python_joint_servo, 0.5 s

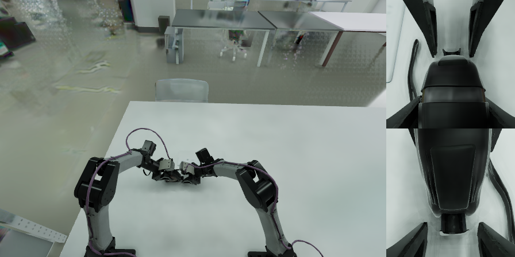R joints 35 130 82 -9 -38 -43, 360 47 25, 0 75 -66, 100 0 -1, 45. L joints -14 116 73 -33 43 70, 363 124 57, 0 -70 -71, -100 -1 1, 49. Camera -70 12 869, 69 -1 -72, 1 -100 2
right.servo_j([0.602, 2.267, 1.438, -0.163, -0.672, -0.749])
right.gripper.move(0.045)
left.servo_j([-0.242, 2.027, 1.270, -0.581, 0.748, 1.226])
left.gripper.move(0.049)

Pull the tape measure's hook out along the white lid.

right.servo_j([0.597, 2.262, 1.428, -0.154, -0.678, -0.753])
right.gripper.move(0.000)
left.servo_j([-0.243, 2.029, 1.270, -0.579, 0.747, 1.224])
left.gripper.move(0.006)
